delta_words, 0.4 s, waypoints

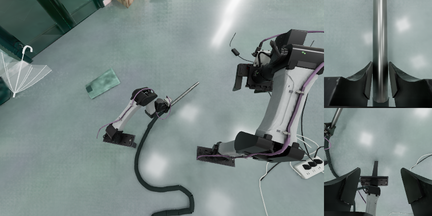R 335 474 311, 7 90 44, 98 2 -18, 87. L -30 983 494, 65 52 55, 62 5 -78, 34. Camera 1105, -9 89 44, 100 10 0

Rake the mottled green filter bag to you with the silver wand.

R right 0 L left 50 up 10 away 30 tipaway 3 ccw 7 close 34
